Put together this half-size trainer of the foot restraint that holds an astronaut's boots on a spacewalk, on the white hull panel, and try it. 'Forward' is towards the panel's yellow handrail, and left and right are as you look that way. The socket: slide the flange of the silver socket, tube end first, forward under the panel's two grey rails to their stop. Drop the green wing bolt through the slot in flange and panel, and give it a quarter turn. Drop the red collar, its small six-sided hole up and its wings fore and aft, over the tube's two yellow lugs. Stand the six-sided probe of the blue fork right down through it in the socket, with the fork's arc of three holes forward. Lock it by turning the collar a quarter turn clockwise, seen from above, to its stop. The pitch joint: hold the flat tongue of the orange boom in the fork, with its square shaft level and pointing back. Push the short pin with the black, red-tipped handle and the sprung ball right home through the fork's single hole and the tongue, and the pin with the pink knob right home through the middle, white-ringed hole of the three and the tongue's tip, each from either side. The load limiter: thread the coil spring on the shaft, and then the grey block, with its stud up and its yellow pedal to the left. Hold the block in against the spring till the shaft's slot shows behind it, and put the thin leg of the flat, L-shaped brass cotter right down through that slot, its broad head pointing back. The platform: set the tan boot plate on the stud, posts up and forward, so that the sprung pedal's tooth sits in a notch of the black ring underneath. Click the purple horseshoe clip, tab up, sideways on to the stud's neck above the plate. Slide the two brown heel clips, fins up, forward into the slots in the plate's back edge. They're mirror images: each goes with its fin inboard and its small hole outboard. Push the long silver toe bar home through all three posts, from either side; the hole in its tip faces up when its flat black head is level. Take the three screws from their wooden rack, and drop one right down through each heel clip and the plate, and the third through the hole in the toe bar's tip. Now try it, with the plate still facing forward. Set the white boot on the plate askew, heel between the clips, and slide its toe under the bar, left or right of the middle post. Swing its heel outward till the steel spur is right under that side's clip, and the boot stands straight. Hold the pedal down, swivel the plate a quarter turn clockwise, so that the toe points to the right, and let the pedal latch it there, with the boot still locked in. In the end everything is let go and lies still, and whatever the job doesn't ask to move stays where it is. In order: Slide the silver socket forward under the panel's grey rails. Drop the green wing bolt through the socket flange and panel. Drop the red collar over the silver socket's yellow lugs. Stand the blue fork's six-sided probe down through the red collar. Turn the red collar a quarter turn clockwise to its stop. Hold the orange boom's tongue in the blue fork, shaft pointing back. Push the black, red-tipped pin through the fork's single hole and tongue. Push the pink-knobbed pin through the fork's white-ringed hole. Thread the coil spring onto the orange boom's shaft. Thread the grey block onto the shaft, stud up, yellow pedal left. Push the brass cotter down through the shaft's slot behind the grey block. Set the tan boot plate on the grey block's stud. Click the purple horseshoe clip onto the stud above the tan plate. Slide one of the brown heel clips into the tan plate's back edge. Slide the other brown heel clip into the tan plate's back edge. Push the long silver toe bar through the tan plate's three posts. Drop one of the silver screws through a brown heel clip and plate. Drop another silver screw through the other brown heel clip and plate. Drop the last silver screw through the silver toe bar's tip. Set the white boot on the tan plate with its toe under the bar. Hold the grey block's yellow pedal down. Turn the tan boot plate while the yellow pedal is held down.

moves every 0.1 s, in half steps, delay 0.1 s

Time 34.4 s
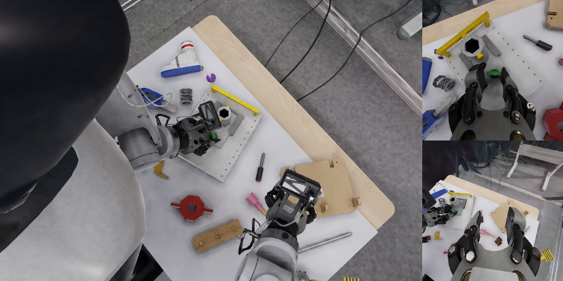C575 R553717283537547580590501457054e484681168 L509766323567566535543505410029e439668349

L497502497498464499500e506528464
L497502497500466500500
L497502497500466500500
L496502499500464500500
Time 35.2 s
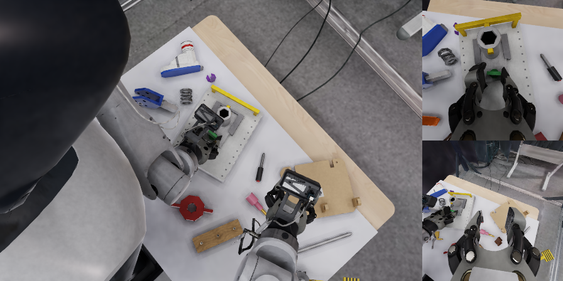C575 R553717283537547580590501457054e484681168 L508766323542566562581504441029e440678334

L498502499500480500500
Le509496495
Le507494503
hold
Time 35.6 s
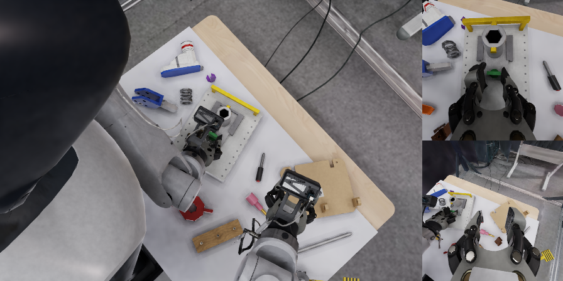C575 R553717283537547580590501457054e484681168 L508766323534566567587504451029e441680329

hold
hold
L499500502500500500514
L499500502500500500508
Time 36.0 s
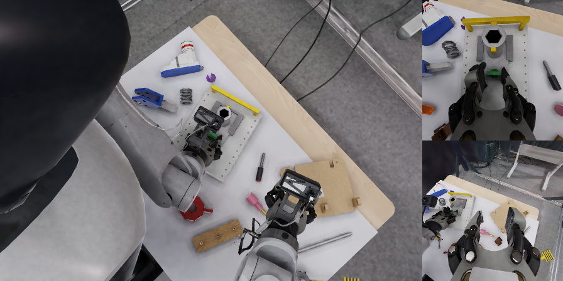C575 R553717283537547580590501457054e484681168 L508766323534566567587504451031e442680329

hold
hold
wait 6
R498502499498490499500 L498496496
R497504495498482499500 L495490491
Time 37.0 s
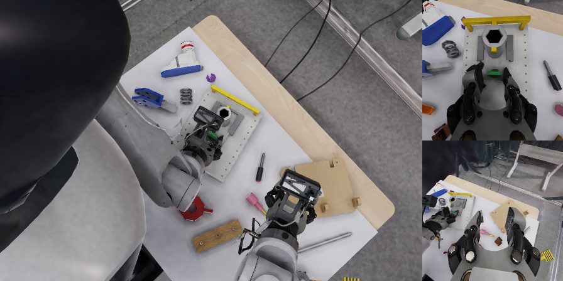C575 R552717283536547581591501459054e485680168 L508766323534566567587504451037e441680329

R499508486496458499500 L489482476498500499500
R494512482493436499500 L486476463494500498500e485508503
R507512475491430495500 L503486438479504488505e497496510
R507514475491430495500 L525492425468506479505
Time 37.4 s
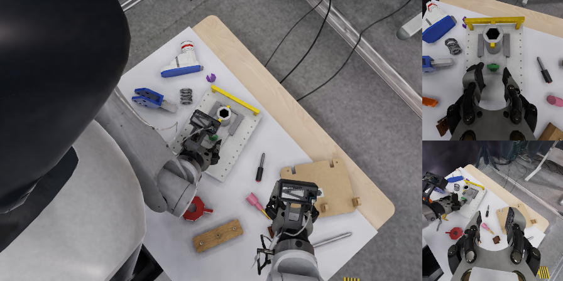C575 R548719282504549587600501495054e498676164 L506762317537567564587500451038e440680330

R509510482493452497500 L552492411457514470516
R512506492495474496500e572466504 L568492400449520464513
R503502500498488499500e551464495 L571480400454530465520e527470527
R504506495 L567470398458534466513e528470523
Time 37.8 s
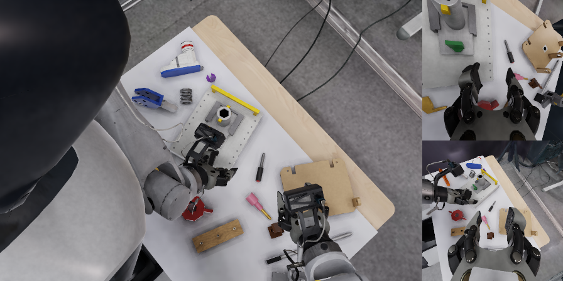C575 R549720279479551583597500525054e515670165 L517760297558574535577463448055e443677334

L560456397464540468520
Re522474492 L550448394470544470514
Re528468491 L537438391474550471512
R499502494 L525436389480554471505
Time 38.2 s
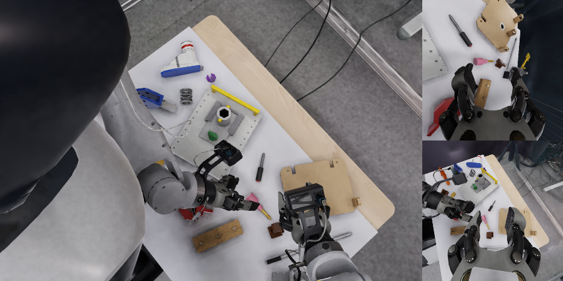C575 R549721279478552583597500526054e519666164 L529751275579561495548433443077e448671338

L504436390489562473500
L488440390495566475500
Re518480497 L467452401506570477500
Re521476496 L449466410515572476500
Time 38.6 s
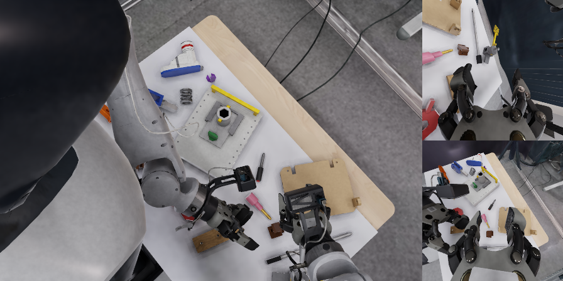C575 R549721279478552582597500526054e521663163 L529738252577544454506423437081e455663340

L433490433525572482500
L425510452534570484500
L421534483541566487500
Re513486500 L419552504549562491500
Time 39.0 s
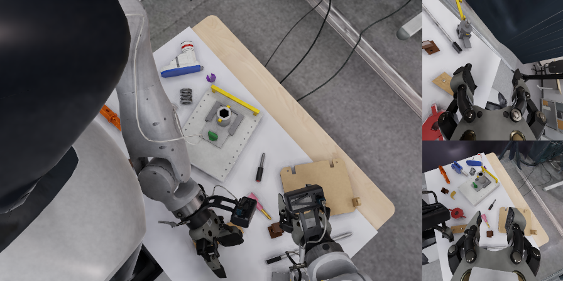C575 R549721278478553582597500526054e524660163 L514737239551548428462437432081e464652338

Re516482500 L429566537558554493500
L435572558559550494500e525458482
L443572583561544498500e516468490
L454566594560536499500
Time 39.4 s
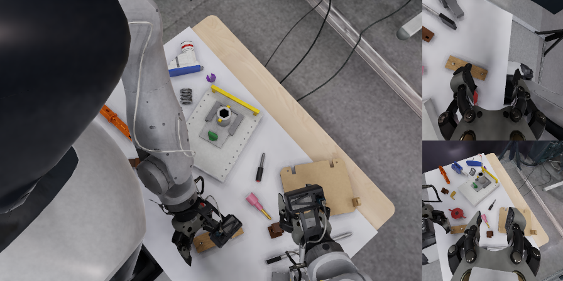C575 R549721278478552582597500526054e525658163 L499752248526574439433468433081e471641334

L465556603557530500500
L472550608556526501500
Re512488502 L485544585543518501500e500506497
Re513486500 L493540559528512500500e490528510
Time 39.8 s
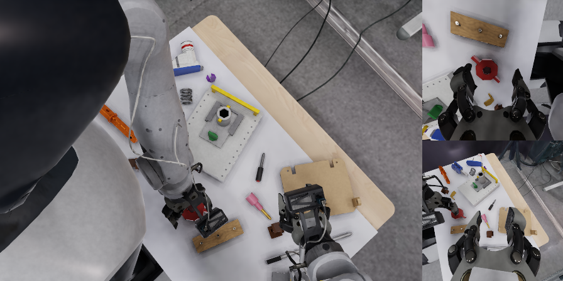C575 R549721279478552582597500526054e526658163 L492764270516594469420494440081e474636329

L498530524513502500500
L500520503
L501510496e490520510
L500504497e490516512
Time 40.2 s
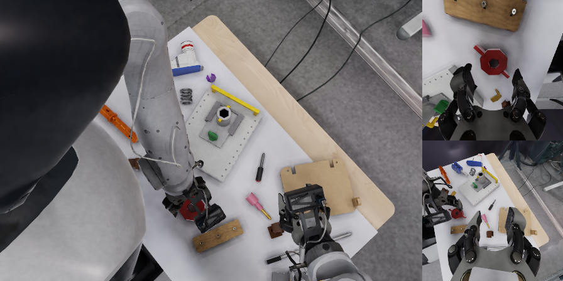C575 R549721278478552582597500526054e527656163 L492769275515596478418499443081e473640330

L501500496
L501500496
hold
hold
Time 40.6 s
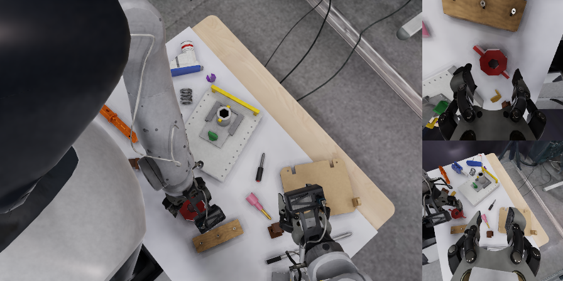C575 R549721278478552582597500526054e527656163 L492769275515596478418499442081e472642331

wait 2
L503508497
L504516495
L503530493
L504542488e478554498
L503536490e475552505
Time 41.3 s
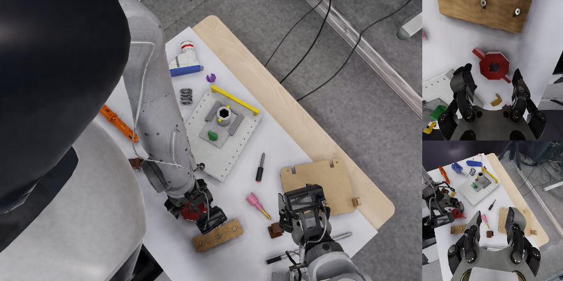C575 R549721278478552582597500526054e527656163 L493773274515596478418500443081e471645330

L500524490
L501510493500500500460
L500504497500500500460
L500500497500500500460
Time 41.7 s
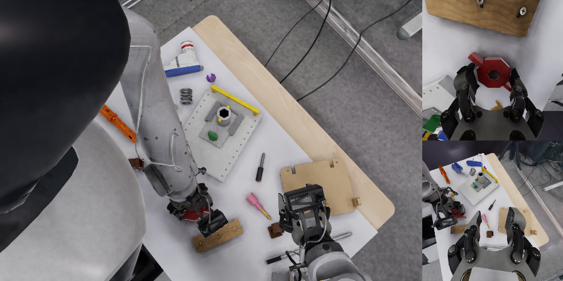C575 R549721278478552582597500526054e527656163 L494777273515596478418499442069e468651330

L498500499500500500460
L498502499500500500460
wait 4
L498494499
L498488499
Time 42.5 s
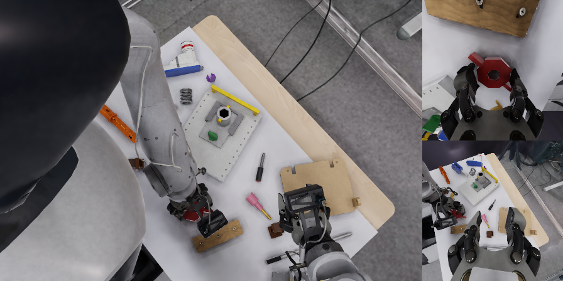C575 R549721278478552582597500526054e527656163 L493777273515596478418499442069e468651330

L502466507500496500490
L509448518500492500490e492472545
L519436546500476500490e482466567
L530432568500460497490
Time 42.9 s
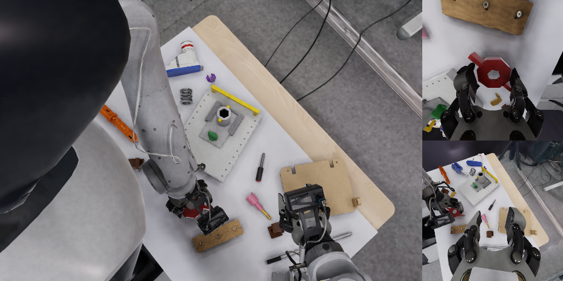C575 R549721278478552582597500526054e527656163 L494769277516596479423499436069e466646338

L537434591500450497490
L538440600498444499490
L540448610501440498490
L541452608501440498490
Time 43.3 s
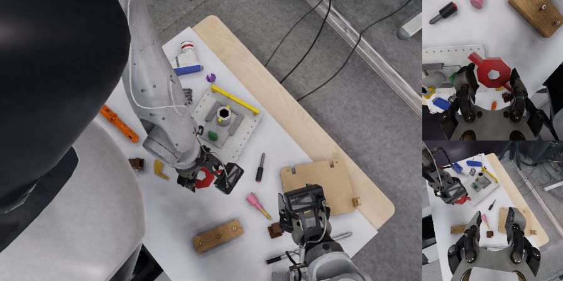C575 R549721278478552582597500526054e527656163 L501758295523596487450500413069e460640351

L543458609500440497490
L543464612500438497490
L542476611500438497490
L543486609500440497490
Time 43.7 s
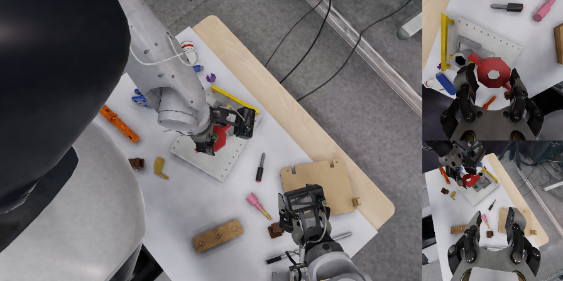C575 R549721278478552582597500526054e527656163 L510750320528596501498501400069e450638361

L530508584500454497490
L522522559500468497490
L507526526500482500490e503516493
L504520511500494500490e509508492
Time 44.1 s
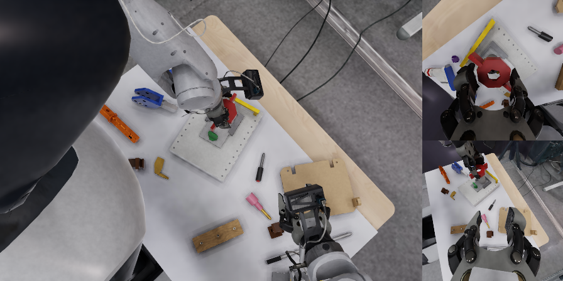C575 R549721278478552582597500526054e527656163 L515753334528596508524501403069e447640363

L503510497
hold
hold
hold
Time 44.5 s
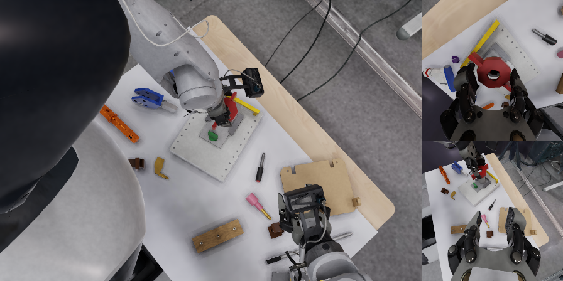C575 R549721278478552582597500526054e527656163 L515754334528596508523501403069e447641362

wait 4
L500504500500498500505
L498508499498498499500
L498510499
L500508500
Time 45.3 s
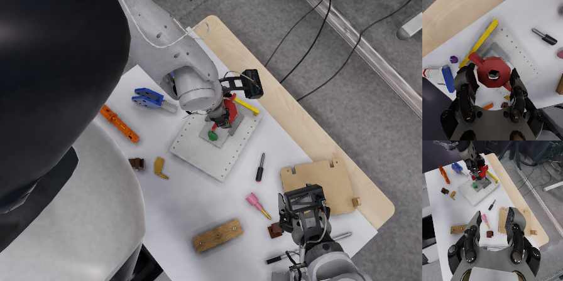C575 R549721278478552582597500526054e527656163 L515755333528596507524500403070e447642362

L502506504
L502508501
L502510501
L500510500
